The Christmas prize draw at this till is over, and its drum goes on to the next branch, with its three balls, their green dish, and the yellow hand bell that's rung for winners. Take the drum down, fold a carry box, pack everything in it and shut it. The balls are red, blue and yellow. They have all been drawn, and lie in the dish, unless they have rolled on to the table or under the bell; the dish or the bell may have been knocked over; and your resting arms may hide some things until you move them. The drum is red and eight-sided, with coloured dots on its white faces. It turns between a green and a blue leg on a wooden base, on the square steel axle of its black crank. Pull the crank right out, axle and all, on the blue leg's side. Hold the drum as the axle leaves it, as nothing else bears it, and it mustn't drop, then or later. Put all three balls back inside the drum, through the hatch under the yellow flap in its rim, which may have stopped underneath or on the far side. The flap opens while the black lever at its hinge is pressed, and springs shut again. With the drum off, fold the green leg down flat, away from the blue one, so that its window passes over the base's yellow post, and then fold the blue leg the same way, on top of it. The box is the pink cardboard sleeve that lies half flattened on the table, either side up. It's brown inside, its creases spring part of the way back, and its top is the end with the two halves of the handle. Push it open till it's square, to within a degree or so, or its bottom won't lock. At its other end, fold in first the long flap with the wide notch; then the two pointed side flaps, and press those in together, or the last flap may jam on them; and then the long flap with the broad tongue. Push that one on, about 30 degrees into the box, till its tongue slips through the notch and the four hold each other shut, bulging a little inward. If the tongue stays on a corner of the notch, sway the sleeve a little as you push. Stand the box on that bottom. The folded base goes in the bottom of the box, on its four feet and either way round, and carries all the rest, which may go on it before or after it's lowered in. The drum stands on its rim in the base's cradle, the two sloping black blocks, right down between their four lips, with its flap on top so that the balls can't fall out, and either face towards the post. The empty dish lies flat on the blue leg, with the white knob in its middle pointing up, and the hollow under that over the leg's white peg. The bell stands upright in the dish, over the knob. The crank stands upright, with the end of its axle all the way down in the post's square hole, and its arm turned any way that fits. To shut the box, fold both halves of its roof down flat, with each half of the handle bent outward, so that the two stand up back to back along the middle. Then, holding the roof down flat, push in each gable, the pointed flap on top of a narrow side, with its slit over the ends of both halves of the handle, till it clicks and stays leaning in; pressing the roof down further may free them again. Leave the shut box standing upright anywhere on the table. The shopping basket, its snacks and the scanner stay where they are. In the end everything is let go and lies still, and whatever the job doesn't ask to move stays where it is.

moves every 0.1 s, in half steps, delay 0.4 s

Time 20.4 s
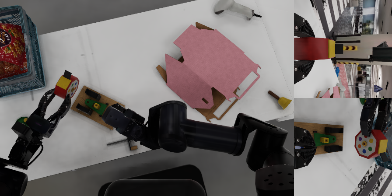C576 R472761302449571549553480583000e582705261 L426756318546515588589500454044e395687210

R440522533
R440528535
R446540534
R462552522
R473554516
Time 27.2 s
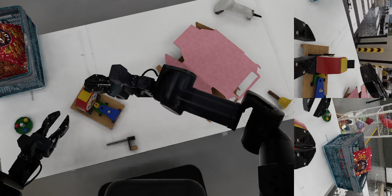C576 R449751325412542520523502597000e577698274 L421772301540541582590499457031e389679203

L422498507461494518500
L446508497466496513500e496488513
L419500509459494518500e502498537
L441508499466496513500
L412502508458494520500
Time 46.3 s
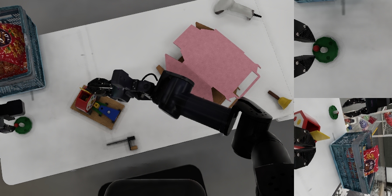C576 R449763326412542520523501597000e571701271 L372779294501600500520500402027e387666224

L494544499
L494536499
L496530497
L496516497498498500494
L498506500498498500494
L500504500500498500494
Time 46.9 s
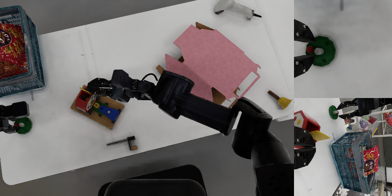C576 R449763326412542520523501597000e571701271 L372789295501600500520500402027e391671228

L500504500502500500489
L500504500500500500494
L502504500500500500489
L502504500500500502490
L502504500500500502490
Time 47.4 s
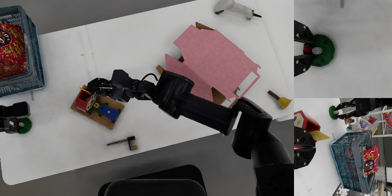C576 R449763326412542520523501597000e571701271 L371791294501600499521499402023e393673230

L502504500500500500492
L502504500500500500495
L502504500500500500495
L504504501500500500504
L504504501
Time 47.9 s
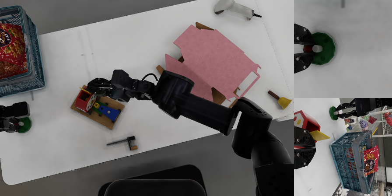C576 R449763326412542520523501597000e571701271 L371791294501600499521499402016e393673230

L502504500
L502504500
L504504501
L504504501
L502504500
L502504500
L504478501
L504454501
L532432513505490497500
L567428523510478491500
L620432536513466484500
L643436542515458480500
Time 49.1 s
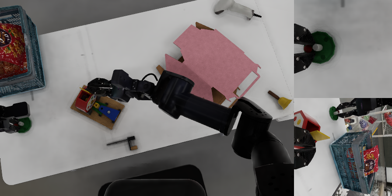C576 R449763326412542520523501597000e571701271 L371789293501600498521498402016e392671229

L651438543515458480500
L638442535513458482500
L635444532511460482500e512528502
L636444534513460482500e521544508
L642442535513456482500
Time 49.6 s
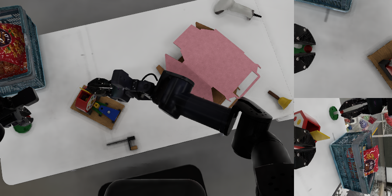C576 R449763326412542520523501597000e571701271 L393773300510599509550503413016e386665222

L642438537513454482500
L612456535513466484500
L574478528508476487500
L539506523503486494500
L527522523501494496500
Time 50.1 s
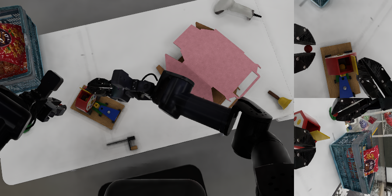C576 R449763326412542520523501597000e571701271 L423761306516596524578502437016e389671223

L511532520e503492519
L512532516e499486520
L498518512500500502514
L497506504500500500513
L502498502500500498510
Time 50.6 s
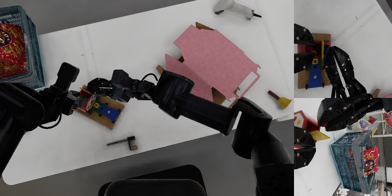C576 R449763326412542520523501597000e571701271 L443758314519592534588499453016e400685227

hold
hold
hold
hold
hold
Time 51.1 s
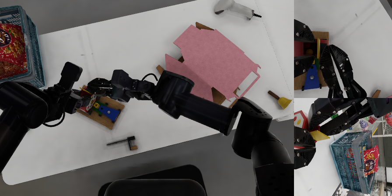C576 R449763326412542520523501597000e571701271 L443761316519592533588499453027e399683229

hold
hold
hold
hold
hold
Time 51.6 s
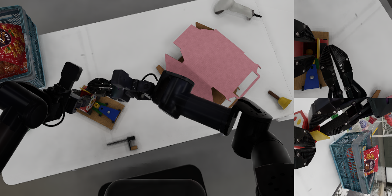C576 R449763326412542520523501597000e571701271 L443761316519592533588499453028e399683229

hold
hold
hold
hold
hold
